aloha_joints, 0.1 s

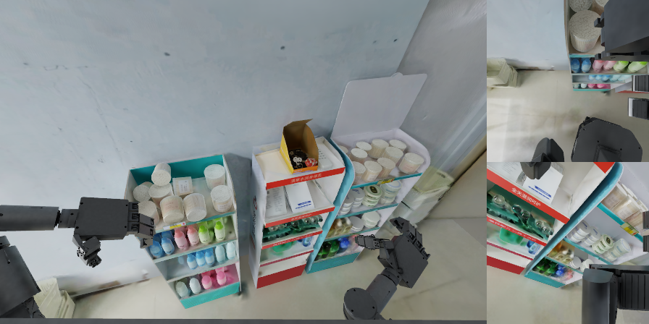R joints -107 90 -131 86 70 97 134, 422 -455 109, 72 16 -67, -17 98 5, 124, tips -60 -28 152, -103 -169 146, -79 -190 142, -6 -90 64. L joints -95 -81 -134 118 -77 -122 -103, 336 346 220, -18 38 -91, 71 -59 -39, 95, tips -59 62 141, -80 167 130, -59 195 128, -11 105 32. Torso joints 386. Base. Camera 55 0 778, 75 0 -66, 0 -100 0
[-1.652, -1.410, -2.336, 2.056, -1.350, -2.132, -1.803, 0.73, -0.059, 0.062, 0.141, -0.080, 0.167, 0.130, -0.059, 0.195, 0.128, -0.011, 0.105, 0.032, -1.869, 1.577, -2.292, 1.502, 1.225, 1.694, 2.347, 1.00, -0.060, -0.028, 0.152, -0.103, -0.169, 0.146, -0.079, -0.190, 0.142, -0.006, -0.090, 0.064, 0.386, 0.000, 0.000, 0.000]

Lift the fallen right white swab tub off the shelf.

[-1.652, -1.410, -2.336, 2.056, -1.350, -2.132, -1.804, 0.76, -0.059, 0.062, 0.141, -0.080, 0.167, 0.130, -0.059, 0.195, 0.128, -0.011, 0.105, 0.032, -1.869, 1.577, -2.292, 1.502, 1.225, 1.694, 2.347, 1.00, -0.060, -0.028, 0.152, -0.103, -0.170, 0.146, -0.079, -0.190, 0.142, -0.006, -0.090, 0.064, 0.386, 0.009, 0.000, -0.013]
